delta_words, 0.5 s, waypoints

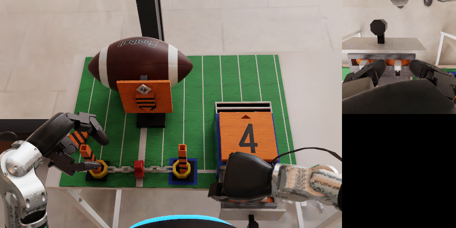R 97 686 215, -1 100 0, -100 -1 1, 35, tips -13 62 129, -14 105 126, -48 44 59. L -162 561 262, 77 61 -18, 19 4 98, 36, tips 10 64 125, 11 108 131, 47 44 55. Camera 757, -5 85 52, 100 5 0

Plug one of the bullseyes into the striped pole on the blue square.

R right 0 tipaway 0 close 35t502515496i503490497m500500500 L right 0 open 7t500500500i500500500
